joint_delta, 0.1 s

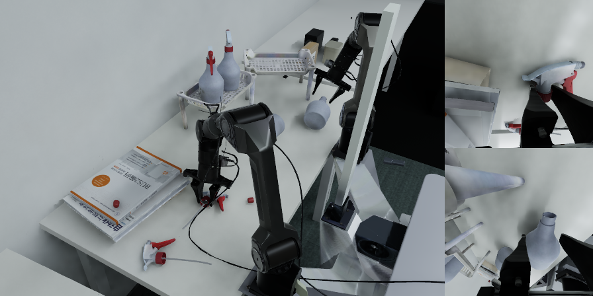R joints -66 97 -52 25 60 -3, 172 -494 83, 29 26 -92, -93 -15 -33, 64. L joints -33 116 -69 9 58 42, 282 144 21, -4 22 -97, -99 -15 1, 30. Camera -174 795 834, 41 -67 -62, -85 -52 0

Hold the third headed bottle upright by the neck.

R506529502493477497501 L500500500500500500493
